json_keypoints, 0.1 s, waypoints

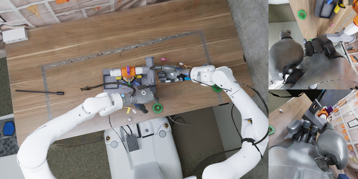R 554 -126 241, 12 99 2, -2 -2 100, 37, tips -51 -135 240, -50 -186 240, -11 -127 172, 11 -127 167, 23 -134 139. L 378 -80 241, -15 -10 -98, 55 -83 0, 54, tips -79 133 220, -78 200 222, -32 148 127, -13 151 125, 2 166 111. Camera 290 20 1384, 16 -3 -99, -21 -98 0
{"right": {"points": [539.9, -245.3, 237.8, 554.5, -125.5, 212.0, 553.6, -126.8, 269.4], "thumb": [-51.5, -135.3, 239.8], "index": [-49.9, -186.0, 239.8], "middle": [-10.8, -127.2, 172.5], "ring": [10.7, -126.6, 166.7], "little": [22.8, -133.9, 139.4]}, "left": {"points": [395.5, -67.6, 359.1, 398.6, -110.5, 241.1, 357.6, -48.9, 240.8], "thumb": [-78.8, 133.1, 220.4], "index": [-78.2, 200.1, 221.8], "middle": [-32.0, 147.9, 127.4], "ring": [-13.1, 150.7, 125.4], "little": [1.9, 165.8, 111.3]}}

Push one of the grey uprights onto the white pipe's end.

{"right": {"points": [541.2, -241.4, 238.4, 555.0, -121.9, 232.7, 554.7, -122.6, 252.7], "thumb": [-51.6, -135.2, 239.9]}, "left": {"points": [394.7, -66.9, 360.0, 398.5, -110.5, 241.9, 356.3, -47.0, 241.7], "thumb": [-78.7, 133.3, 220.4], "index": [-78.0, 199.6, 221.9], "ring": [-13.1, 150.7, 125.3]}}
